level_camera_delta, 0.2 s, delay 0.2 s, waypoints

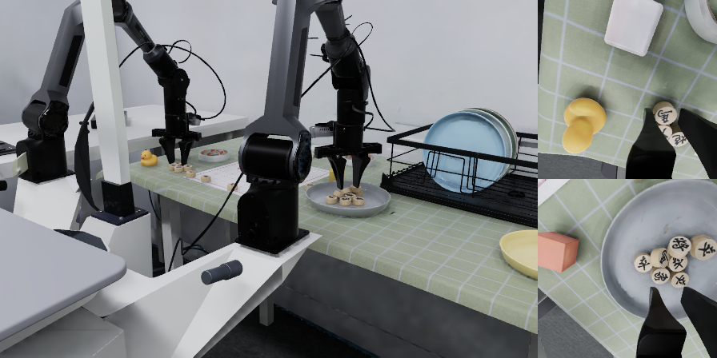R 167 314 963, 0 100 0, 96 0 26, 32. L -252 350 1275, -1 100 -1, 93 0 -37, 32. Camera 372, 0 30 95, 100 0 0

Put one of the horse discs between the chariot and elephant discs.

R500500499501500500499 L502498502501502499499
